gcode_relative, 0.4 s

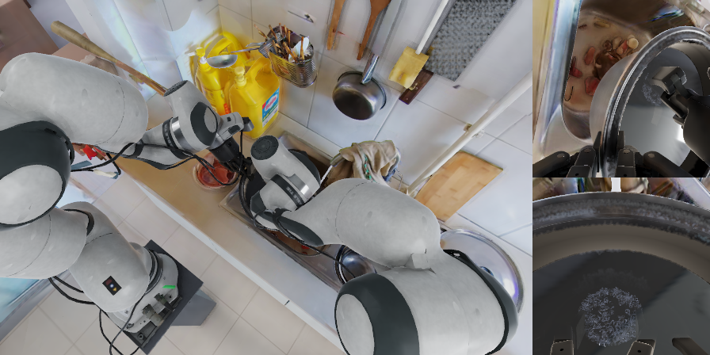R 457 120 57, 20 -17 -96, -65 -76 0, 54. L 401 251 139, 9 -50 -86, 15 -85 51, 18. Camera 98 -40 958, 36 27 -89, 59 -81 0

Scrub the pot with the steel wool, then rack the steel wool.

T1 G91 G1 X-31.5 Y14.7 Z0.1 A0.0 B0.0 C0.0 S20.1
T2 G91 G1 X-0.1 Y0.1 Z-0.1 A-0.1 B0.0 C0.1 S0.0
